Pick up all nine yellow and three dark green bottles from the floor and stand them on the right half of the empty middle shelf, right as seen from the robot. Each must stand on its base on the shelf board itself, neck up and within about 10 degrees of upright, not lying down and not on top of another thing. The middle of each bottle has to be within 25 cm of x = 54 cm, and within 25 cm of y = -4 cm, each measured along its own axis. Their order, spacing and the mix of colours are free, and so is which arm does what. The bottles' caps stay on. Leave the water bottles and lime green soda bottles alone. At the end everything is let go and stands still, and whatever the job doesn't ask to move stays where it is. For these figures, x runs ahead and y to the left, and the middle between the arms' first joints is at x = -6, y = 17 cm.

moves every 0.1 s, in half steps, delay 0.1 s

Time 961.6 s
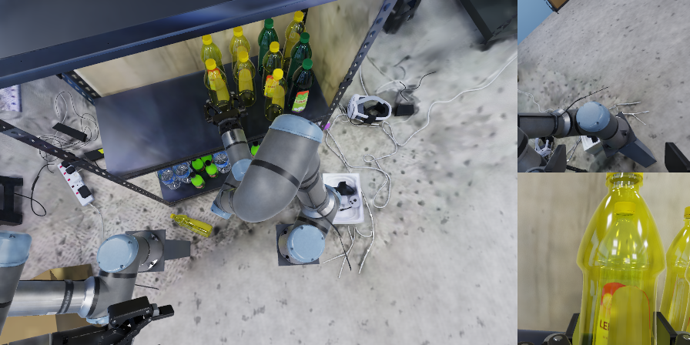C575 R468707380470501595595494530067 L464637210577564507470545416087

R495520517502500500490
R498518510
R499514506500500500514
R500510502500500500514
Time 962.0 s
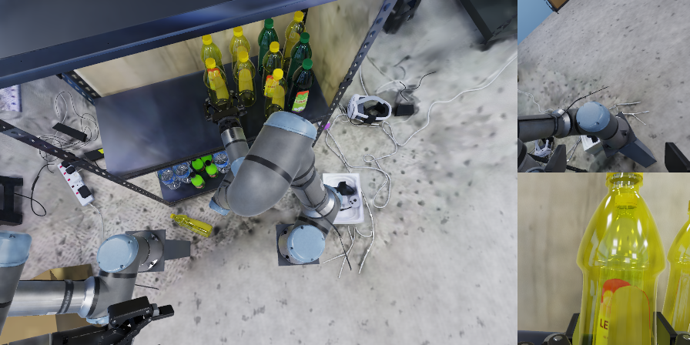C575 R467709383470500595595494530067 L464637210577564507470545416087

R500506502500500500514
R500504500500500500514
R500504500500500500511
R500504500
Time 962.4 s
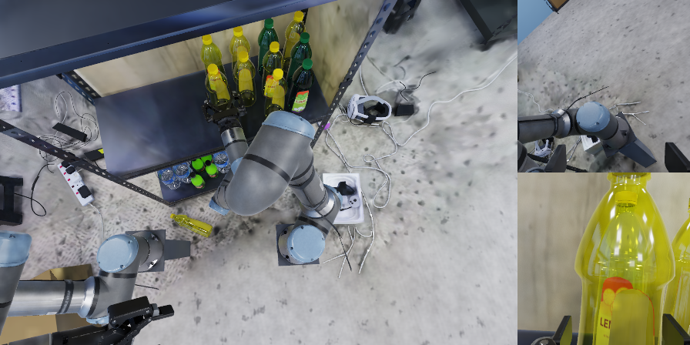C575 R467710383470499595595494530080 L464637210577564507470545416087

R500504500
hold
hold
hold
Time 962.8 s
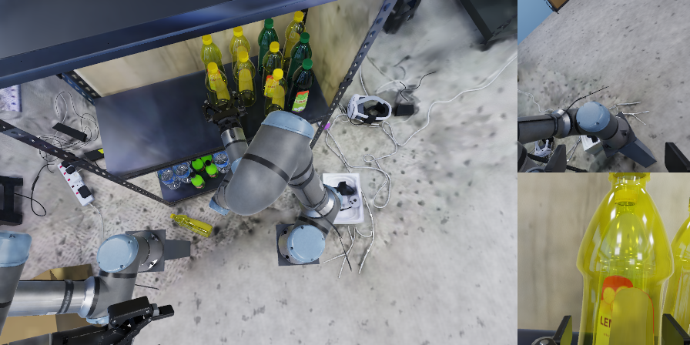C575 R467710383470500595595494530080 L464637210577564507470545416087

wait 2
R508500477
R514500456
R524496419
R533490390
R506502361492492488500
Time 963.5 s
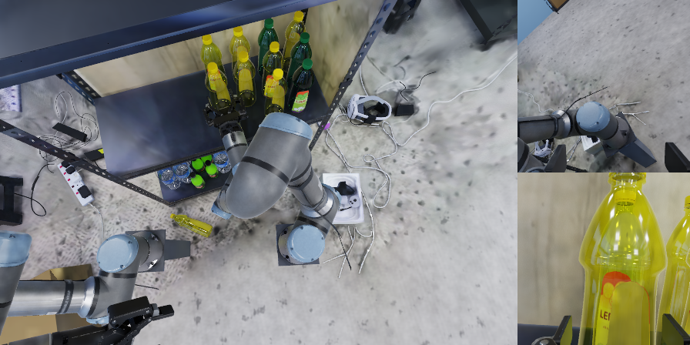C575 R468711378470500595595494530080 L464637210577564507470545416087

R476514342486486477500
R434540339476478463500
R403562341471474455500
R388584349470472448500
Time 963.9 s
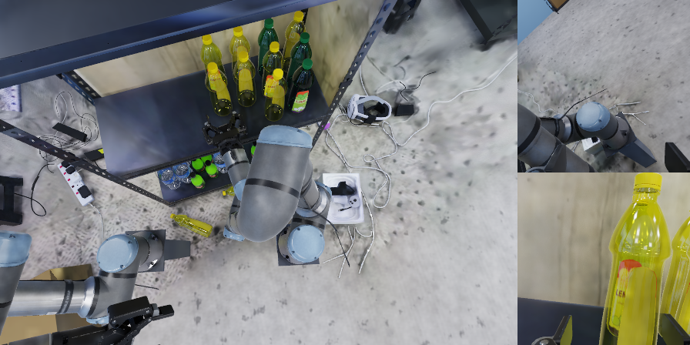C575 R466712360465508593593489536080 L464637210577564507470545416087

R383602352469472444500
R391622356471476442500
R403636356474478441500
R422652363478482439495
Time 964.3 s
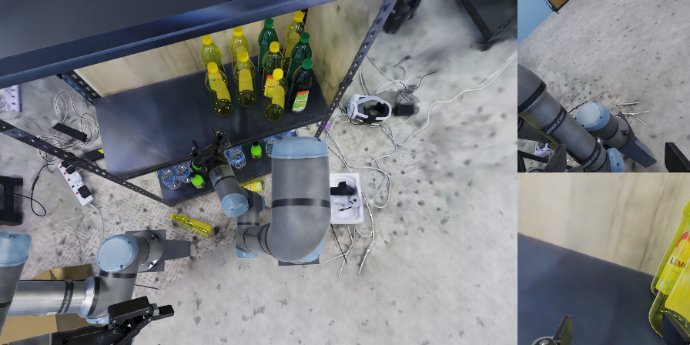C575 R452724343459529587584474548080 L464637210577564507470545416087

R439664368482486440495
R457680381484488440495
R472690394486490441490
R487702412488492441500
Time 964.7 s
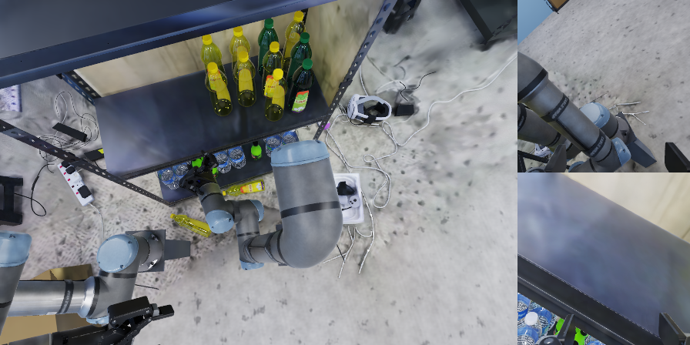C575 R443744327463546581572459557075 L464637210577564507470545416087

R498708427487492443500
R512714443487494443500
R520718455487494443505
R530720465487494445505
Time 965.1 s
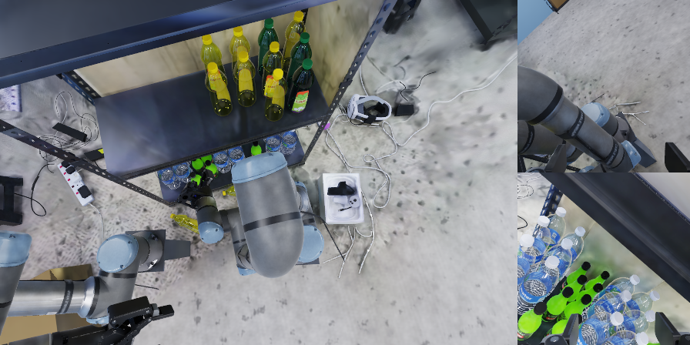C575 R442768318473558577558447561070 L464637210577564507470545416087

R535720474489492445505
R542720481489492447505
R547718486489492447500
R552718493489492447500
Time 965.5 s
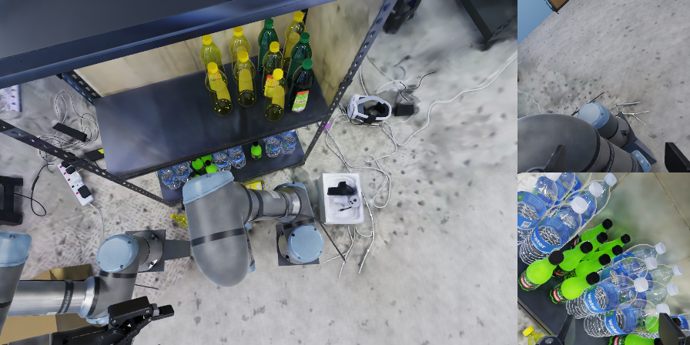C575 R446795314485567573543438566075 L464637210577564507470545416087

R556718495488492449500
R559718498488492449500
R563718501490492452500
R564716503490492452500
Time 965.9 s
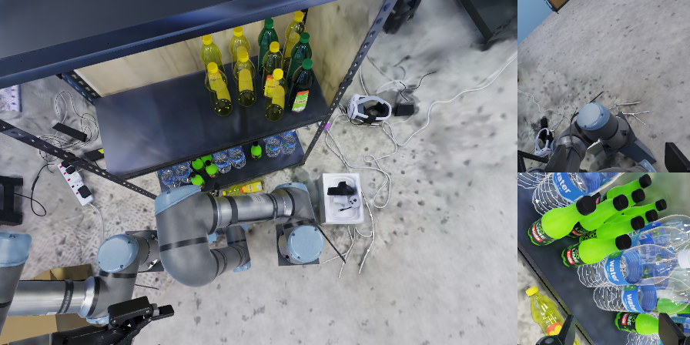C575 R452821313498572570527433570075 L464637210577564507470545416087

R566716505490492452500
R568716506490492452500
R568716506490492452500
R570714508490490452500
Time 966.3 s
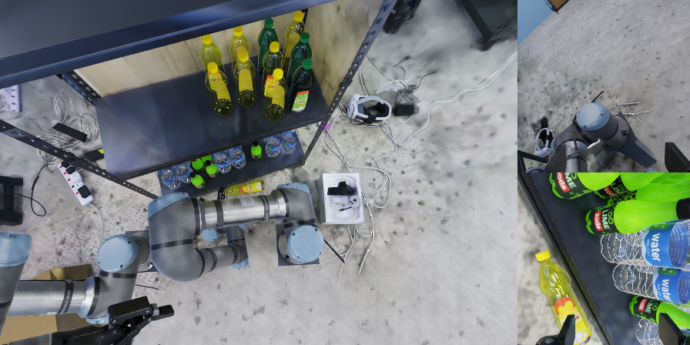C575 R460847314510574567511433573075 L464637210577564507470545416087

R570712508490490454500
R568696508489492456500
R563682509491492460500
R554656507492494466500
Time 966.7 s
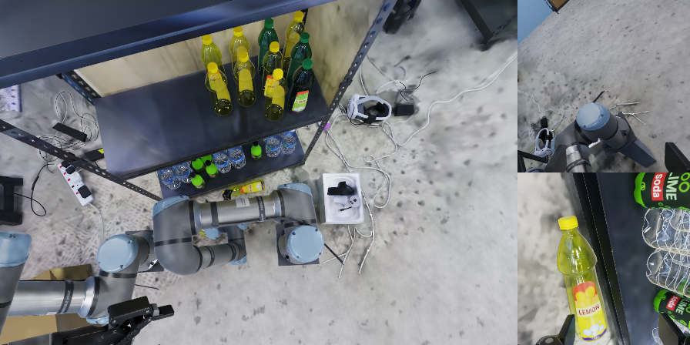C575 R468872315522573564495435576075 L464637210577564507470545416087

R546634506493494470500
R532594503495496479500
R522560502496498487500
R512534502497498493500
